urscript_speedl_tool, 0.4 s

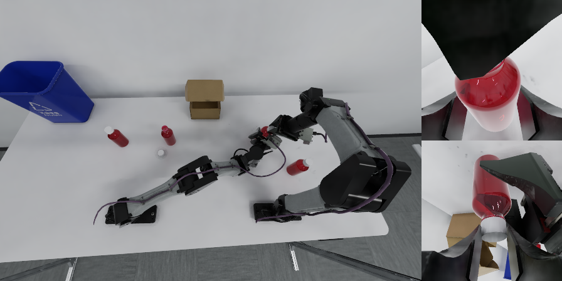R 298 575 345, -18 96 20, -37 12 -92, 32. L 293 655 373, 52 -12 85, 83 29 -47, 59. Camera 728, 3 90 44, 100 -3 0

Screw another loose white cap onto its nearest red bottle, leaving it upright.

speedl(in_tool([-0.002, 0.000, -0.022, 0.00, 0.02, -0.01]), a=5) # right
rq_move(195) # right
speedl(in_tool([0.001, 0.000, 0.001, 0.00, 0.00, 0.00]), a=5) # left
rq_move(95) # left
